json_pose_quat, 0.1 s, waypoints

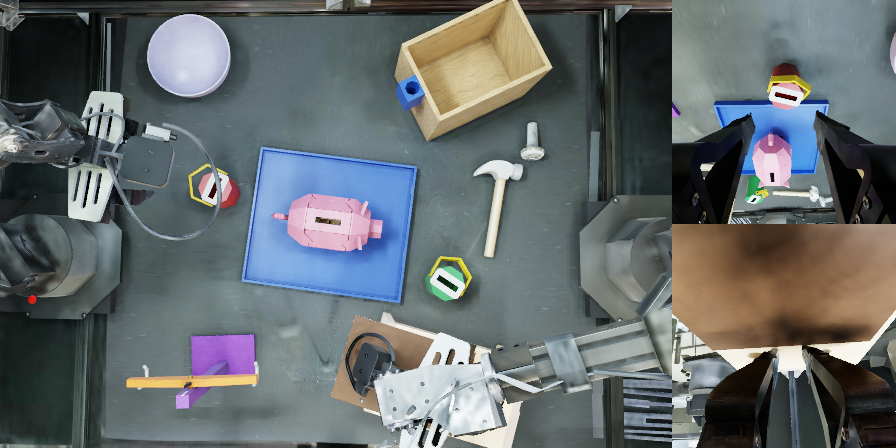R -186 -166 142, -19 -49 -85, 94 -35 -1, 16. L 113 264 182, -4 -26 -96, 99 -14 0, 47. Camera 0 -8 853, 7 3 -100, 1 -100 -3
{"right": {"position": [-0.186, -0.166, 0.142], "rotation": [0.153, 0.789, 0.549, -0.230], "gripper": 0.016}, "left": {"position": [0.113, 0.264, 0.182], "rotation": [0.088, 0.748, 0.650, -0.102], "gripper": 0.047}}

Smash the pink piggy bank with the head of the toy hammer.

{"right": {"position": [-0.186, -0.164, 0.144], "rotation": [0.148, 0.791, 0.549, -0.228]}, "left": {"rotation": [0.088, 0.748, 0.650, -0.103], "gripper": 0.045}}
